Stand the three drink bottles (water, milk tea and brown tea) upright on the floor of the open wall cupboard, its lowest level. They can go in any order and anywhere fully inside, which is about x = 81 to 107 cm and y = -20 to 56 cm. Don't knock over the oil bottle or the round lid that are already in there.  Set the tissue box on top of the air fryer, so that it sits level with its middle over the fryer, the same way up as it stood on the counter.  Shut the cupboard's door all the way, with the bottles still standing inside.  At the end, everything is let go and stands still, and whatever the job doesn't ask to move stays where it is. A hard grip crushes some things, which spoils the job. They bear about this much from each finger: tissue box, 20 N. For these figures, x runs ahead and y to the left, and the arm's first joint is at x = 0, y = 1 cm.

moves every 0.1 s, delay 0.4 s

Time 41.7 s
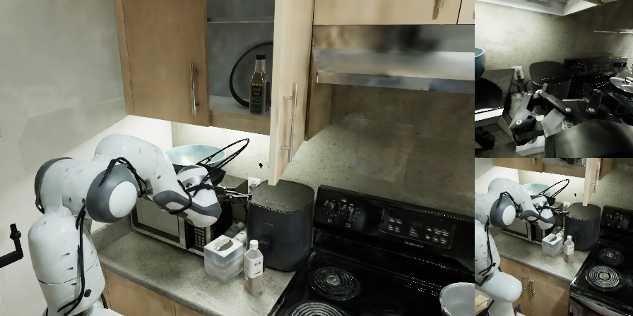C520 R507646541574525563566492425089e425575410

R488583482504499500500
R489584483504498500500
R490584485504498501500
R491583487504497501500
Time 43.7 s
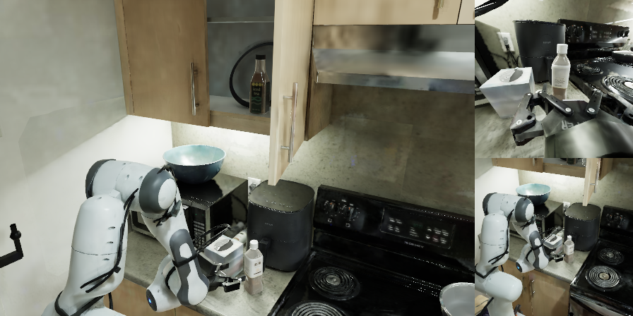C520 R502709520575517564565499424089e438587438

hold
R499498500
R499498500
R500497500
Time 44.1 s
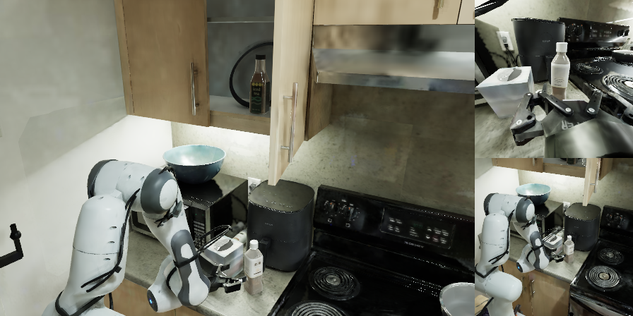C520 R502710520576517563564499423089e439587439

R500497499
R500497499
R500498499
R500498499
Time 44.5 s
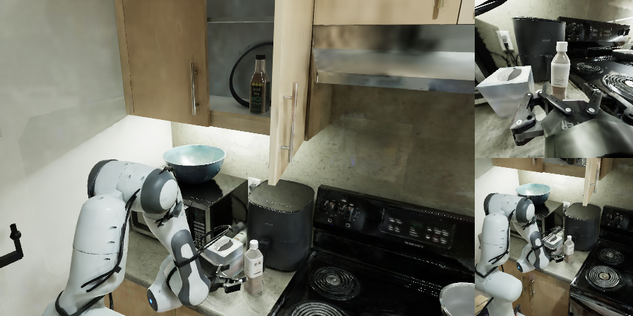C520 R502710520575518563564499423089e439587438

hold
hold
R500500498
R499501498
R506505504
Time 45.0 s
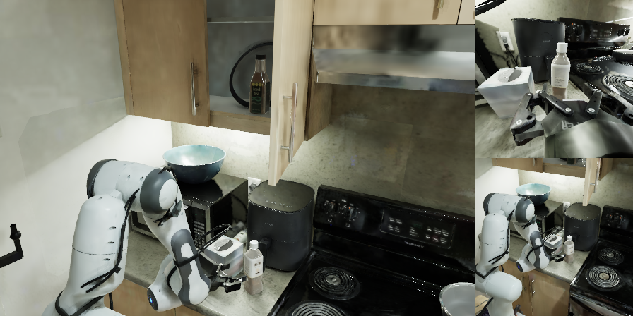C520 R502710520575518563564500423089e439587438

R512510511
R524518523
R535526534
R540529538
R541530538
R537526534
R532522531e512527529
R522517523e506521523
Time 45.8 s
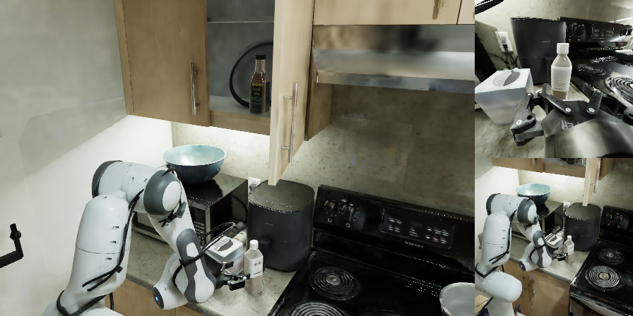C520 R507711524575517564565500424089e441589440

R513513517
R504511512
R500510509
R500509507500499500460
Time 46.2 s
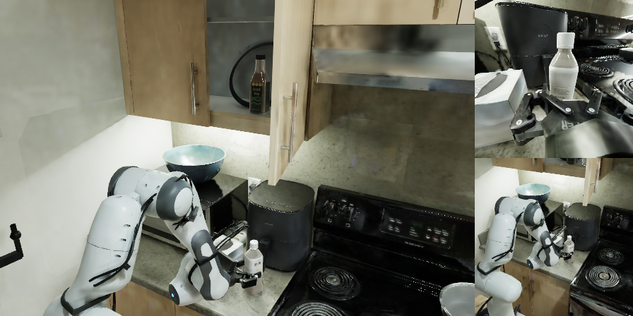C520 R518715531576518563564500423089e447595446

R500509507500499500460
R500508506500500500460
R500506505501500500460
R501504502501500501460
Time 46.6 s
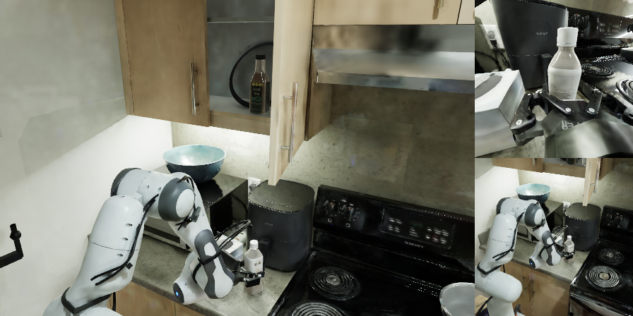C520 R520716533576518563564500423088e448597448

R501504499501501501460
R500504498501501501460
R500504498500501501460
R500504498
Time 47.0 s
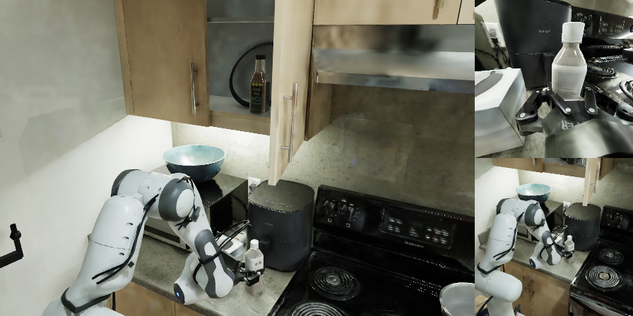C520 R520717535575518564565499424064e447598449

R500504498
R500504498
R500504498
R498494497
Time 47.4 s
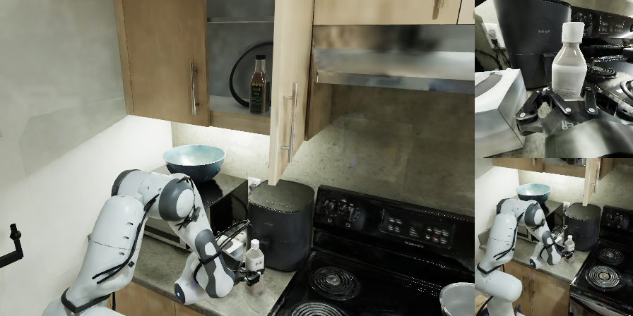C520 R520717535575517564565500424064e447598449

R497484495
R494460495499500500490
R491437496498499500490
R487411500497499498490
R485389503497499496490
R482379507498499495490
R480378508498498495490
R479383510498498495490
R480388512497498495490
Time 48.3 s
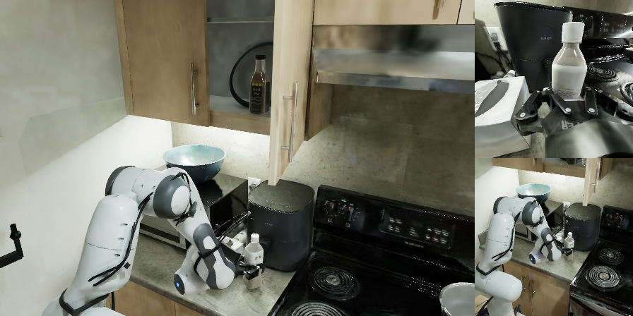C520 R519712537574521564565501424064e445594446

R482390517497499496490
R483392520497498496490
R483393523498498496490
R484394524498497496490
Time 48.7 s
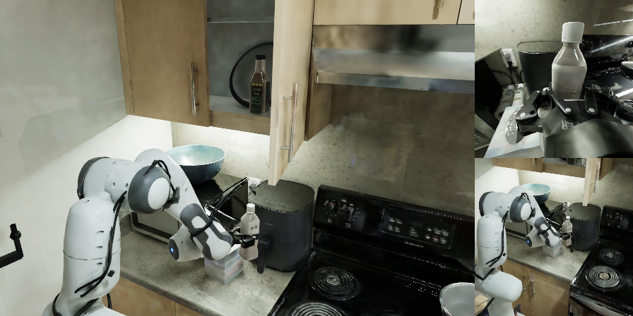C520 R514680543574522564566499425064e436582430

R483395524498497496490
R483396524499496497490
R482396524499495497490
R481397523499494497490
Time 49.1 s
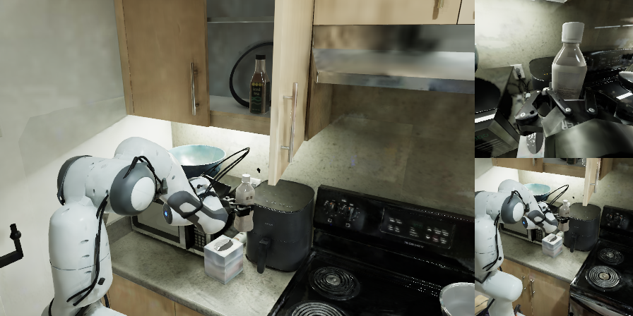C520 R510654550573524564566499425064e430578420

R480397521499493496490
R479397519499492496490
R478398516500491495490
R477399514500491495490
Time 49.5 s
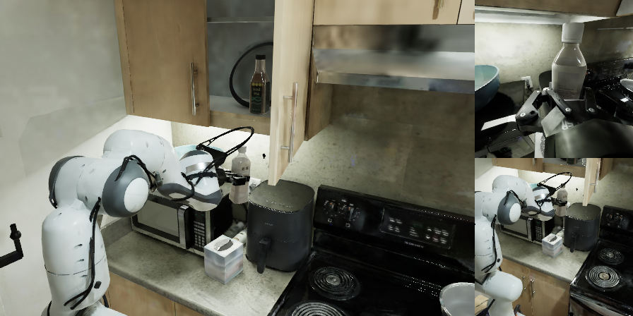C520 R505628559571525566568500427064e428577416

R476400513501490495490
R476400512501489494490
R476401511502488494490
R477402511502488493490
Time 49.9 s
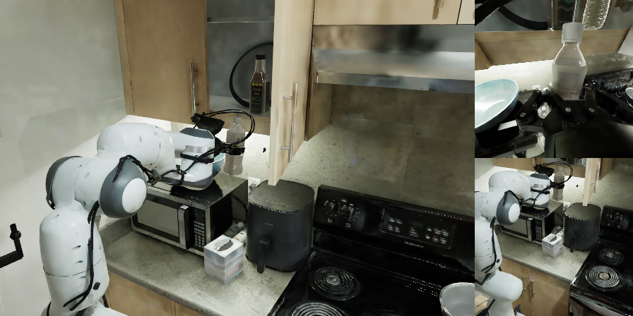C520 R501606566567526570572502431064e428576415

R478405511503488493490
R480408513503488493490
R485423511503490493490
R489437509502492493490
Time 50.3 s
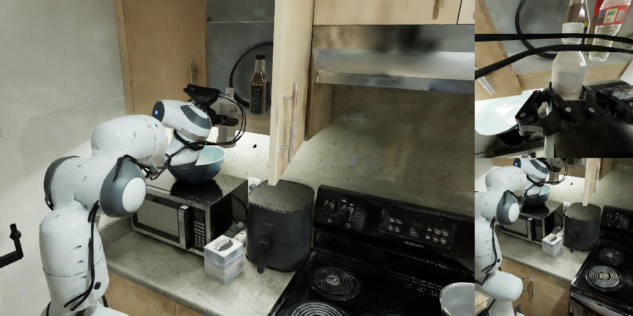C520 R493578572558525578579503439064e427576416

R495458505501495494490
R498472501500498495490
R500480498499499495490
R500483496499500496490
